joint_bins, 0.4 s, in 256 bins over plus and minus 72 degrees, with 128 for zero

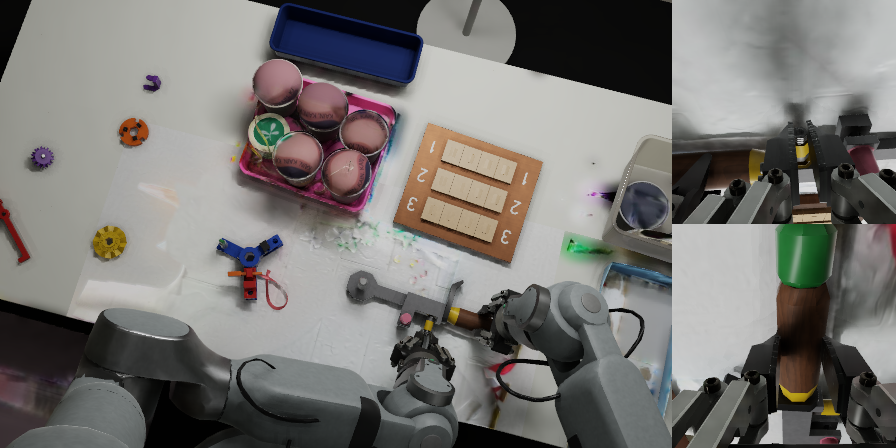R joints -58 61 -5 86 140 27 63, 333 -138 19, 2 25 -97, -100 5 -1, 28. L joints 40 -79 63 -81 97 1 70, 294 -63 16, 49 -2 -87, 6 100 1, 8. Camera 142 42 1317, 22 6 -97, 26 -97 0

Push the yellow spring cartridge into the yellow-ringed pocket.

128 128 128 128 128 128 128 0 127 128 127 128 128 127 128 0
